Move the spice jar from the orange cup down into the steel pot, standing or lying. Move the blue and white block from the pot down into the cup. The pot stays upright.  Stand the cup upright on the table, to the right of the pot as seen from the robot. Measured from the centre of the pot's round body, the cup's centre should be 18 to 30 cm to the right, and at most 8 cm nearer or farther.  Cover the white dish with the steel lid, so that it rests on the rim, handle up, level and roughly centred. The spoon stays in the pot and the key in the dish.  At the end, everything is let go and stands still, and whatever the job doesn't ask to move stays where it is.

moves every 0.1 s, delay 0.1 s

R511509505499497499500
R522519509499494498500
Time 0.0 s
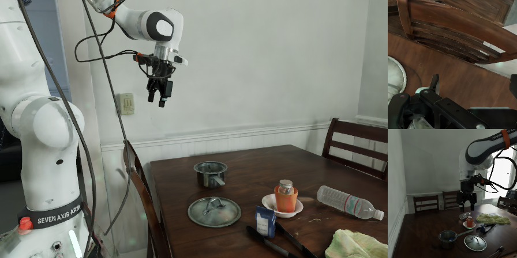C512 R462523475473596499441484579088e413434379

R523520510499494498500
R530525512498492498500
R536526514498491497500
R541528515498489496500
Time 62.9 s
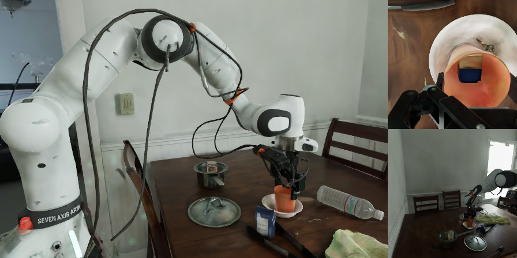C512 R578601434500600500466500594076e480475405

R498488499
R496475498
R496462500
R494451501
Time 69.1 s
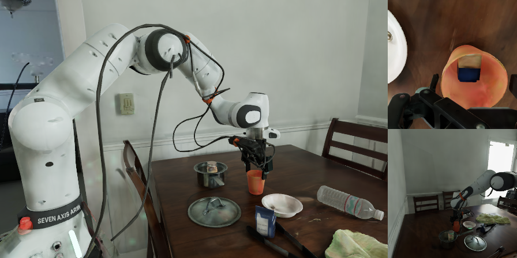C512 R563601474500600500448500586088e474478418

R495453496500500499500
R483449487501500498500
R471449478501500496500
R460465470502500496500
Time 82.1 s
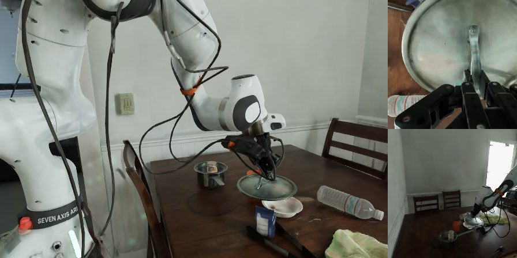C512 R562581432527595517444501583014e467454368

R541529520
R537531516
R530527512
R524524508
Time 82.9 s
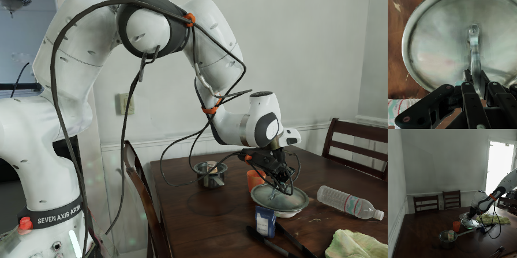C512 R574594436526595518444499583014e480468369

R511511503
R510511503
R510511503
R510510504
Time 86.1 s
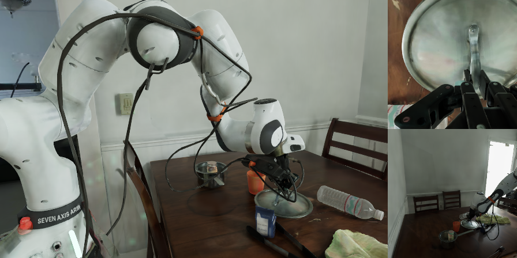C512 R578599437526595517446500584019e484473371

R498501498499499501526
R497503498499500501517
R497504498499500501508
R497503498
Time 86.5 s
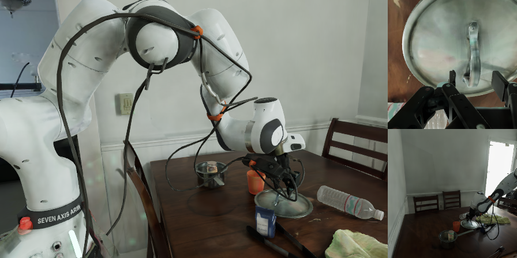C512 R578598437526595518445499584050e483473370

R499502498
R500502498
R500501498
hold
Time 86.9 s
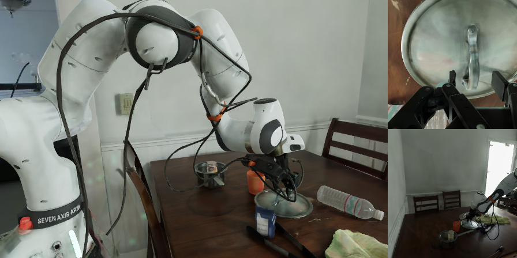C512 R577599436526595518445499584050e483473370

hold
hold
R498488500499500500509
R496475499499500500509
R495456499500500500521
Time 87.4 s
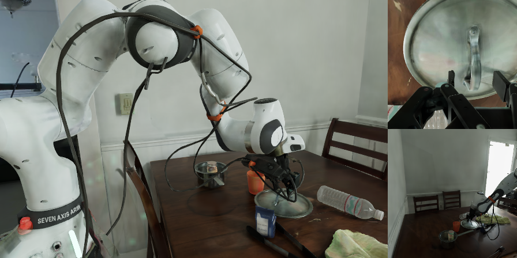C512 R577598436526595517445500584056e483471370

R493442499500500501515
R496436499500500501526
R499435499500500501516
R498456500501500501513
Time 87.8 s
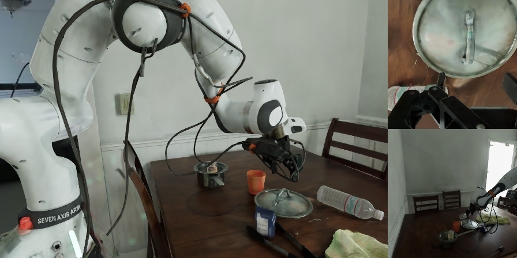C512 R578582436527595516445501584078e477464369

R497477500501500501506
R496494500
R496501501
R497502501503500502500
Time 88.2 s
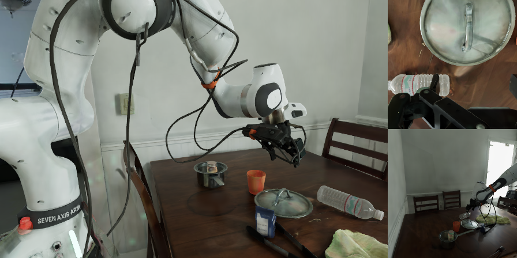C512 R578574436527595515445502584088e473460369

hold
Re500500499
R501500502e500500501
R501500503
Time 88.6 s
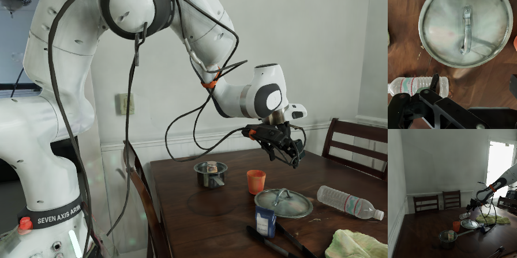C512 R577574436525595516445500584088e473460368

R502500502
R502500502
R502500502
R502500502
R502500502
R503500502
R502500501
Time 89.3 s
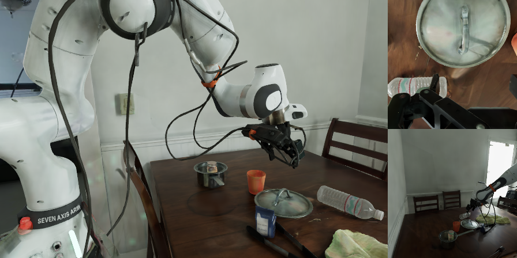C512 R577574436525595517445499584088e473460368

R502500500
R502499499
R502499499
hold
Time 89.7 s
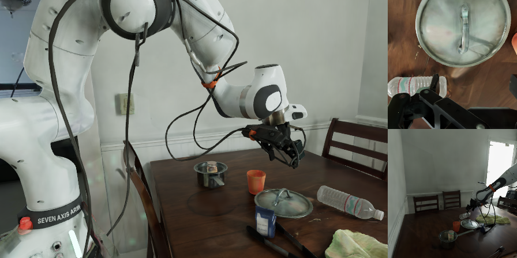C512 R577574436525595518445499584088e473460369

hold
hold
hold
hold
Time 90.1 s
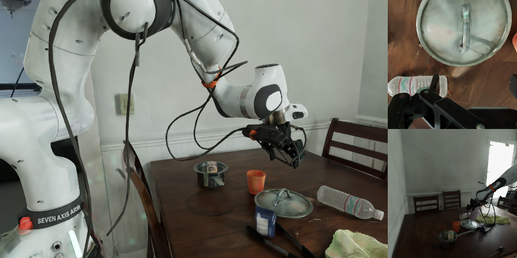C512 R577574436526595518445499584088e473460369

hold
hold
hold
hold
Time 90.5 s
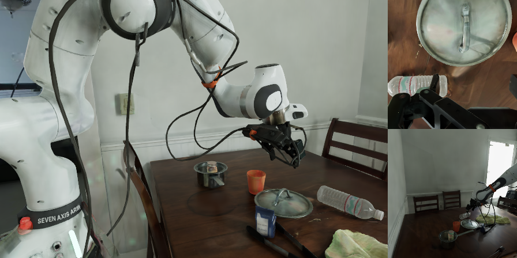C512 R577574436526595518445499584088e473460369

hold
hold
hold
hold
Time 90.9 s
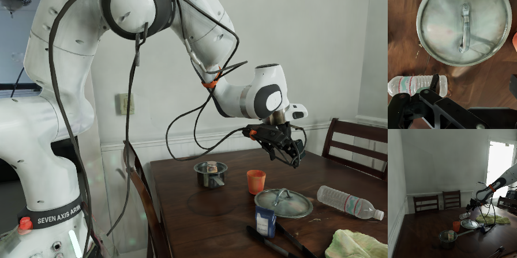C512 R577574436526595518445499584088e473460369

done
